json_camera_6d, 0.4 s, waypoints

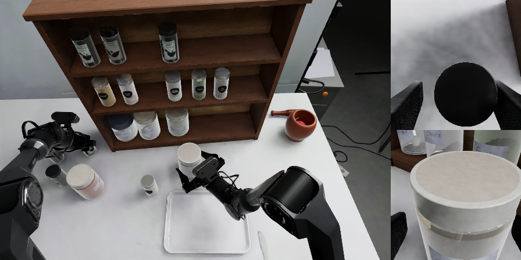R -14 113 796, -61 -44 66, 77 -52 37, 99. L -413 48 849, 4 11 99, 100 4 -5, 62. Camera 778, -2 -58 -81
{"right": {"position": [-0.014, 0.113, 0.796], "rotation": [-0.181, -0.736, -0.652, 0.774, -0.516, 0.367], "gripper": 0.099}, "left": {"position": [-0.413, 0.048, 0.849], "rotation": [0.040, -0.993, 0.107, 0.998, 0.035, -0.047], "gripper": 0.062}}

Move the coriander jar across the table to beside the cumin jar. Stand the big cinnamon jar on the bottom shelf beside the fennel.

{"right": {"position": [-0.021, 0.108, 0.810], "rotation": [-0.194, -0.738, -0.647, 0.777, -0.518, 0.357], "gripper": 0.090}, "left": {"position": [-0.410, 0.046, 0.853], "rotation": [0.039, -0.994, 0.101, 0.998, 0.034, -0.047], "gripper": 0.046}}
